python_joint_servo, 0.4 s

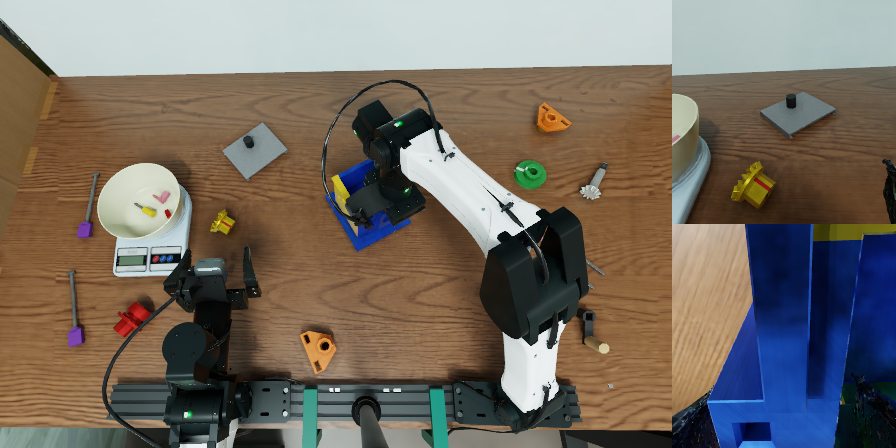R joints 31 123 104 -72 1 -90, 356 -45 97, -1 -2 -100, 87 50 -2, 59. L joints 1 1 1 -8 -3 4, 241 263 169, 99 8 -15, 7 -99 -9, 92. Camera 68 33 799, 34 4 -94, 0 -100 -4
right.servo_j([0.545, 2.149, 1.814, -1.258, 0.010, -1.574])
right.gripper.move(0.059)
left.servo_j([0.017, 0.018, 0.019, -0.147, -0.046, 0.076])
left.gripper.move(0.092)

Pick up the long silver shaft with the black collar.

right.servo_j([0.539, 2.120, 1.771, -1.237, 0.021, -1.561])
right.gripper.move(0.058)
